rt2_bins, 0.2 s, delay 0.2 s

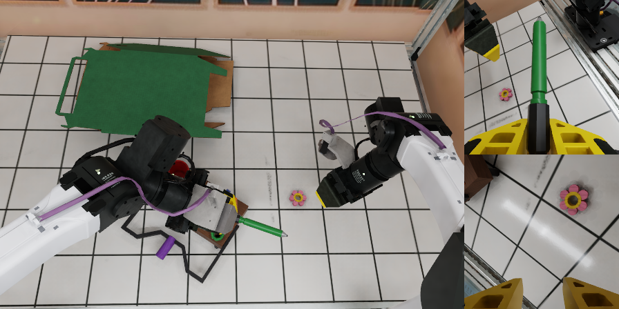R 266 -237 125, -9 44 -90, 46 -78 -42, 27. L 199 -34 221, -14 -81 -57, -90 34 -26, 14. Camera 1 -4 859, 44 -5 -90, -3 -100 5

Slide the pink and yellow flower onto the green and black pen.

0 131 132 122 118 145 106 179 131 123 121 125 125 125 255
